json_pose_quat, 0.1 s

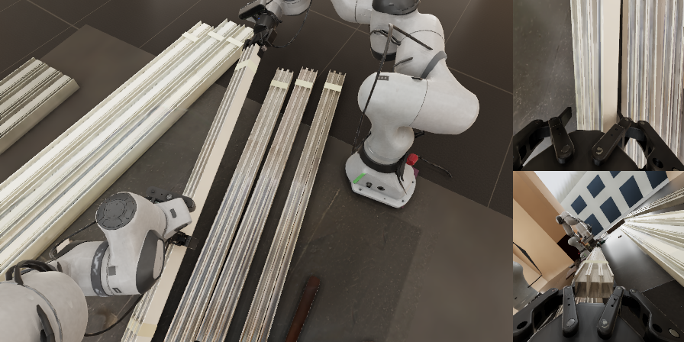R 534 -549 147, -28 95 -16, 78 13 -61, 64. L 349 85 61, 3 -13 -99, -96 -29 1, 88. Camera 39 135 886, 27 -38 -88, -82 -57 0
{"right": {"position": [0.534, -0.549, 0.147], "rotation": [0.620, -0.629, -0.427, -0.195], "gripper": 0.064}, "left": {"position": [0.349, 0.085, 0.061], "rotation": [0.042, 0.800, -0.596, 0.052], "gripper": 0.088}}

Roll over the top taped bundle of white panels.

{"right": {"position": [0.532, -0.558, 0.153], "rotation": [0.538, -0.475, -0.590, -0.369], "gripper": 0.024}, "left": {"rotation": [0.042, 0.800, -0.597, 0.052]}}
